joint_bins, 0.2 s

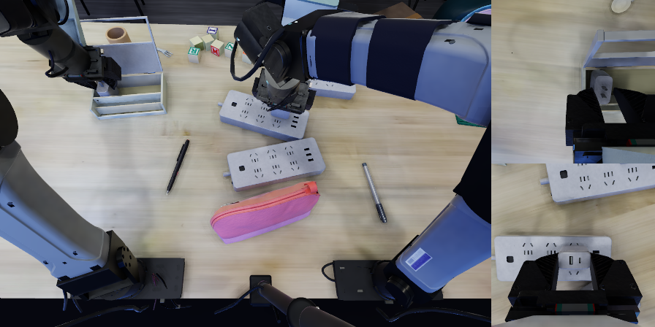R joints 36 110 81 -46 23 50, 376 -54 67, 42 -16 -89, -29 -96 4, 48. L joints 18 113 84 -43 4 12, 430 379 56, 33 5 -94, 10 -99 -1, 38. Camera 16 41 522, 40 -2 -91, 1 -100 3

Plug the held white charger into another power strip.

128 128 128 128 128 128 81 127 129 128 128 128 127 100
